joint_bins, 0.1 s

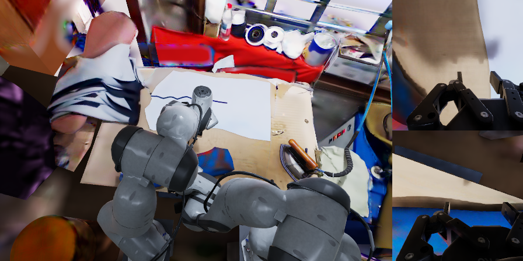R joints -7 -4 69 -158 -7 161 53, 211 107 77, 13 3 -99, -28 96 -1, 88. L joints -35 20 14 -127 -8 147 79, 514 56 61, 0 0 -100, 100 -5 0, 51. Camera -25 55 1163, 44 2 -90, 7 -100 1

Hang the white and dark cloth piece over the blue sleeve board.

123 136 129 130 105 127 145 255 128 129 128 128 127 129 128 150
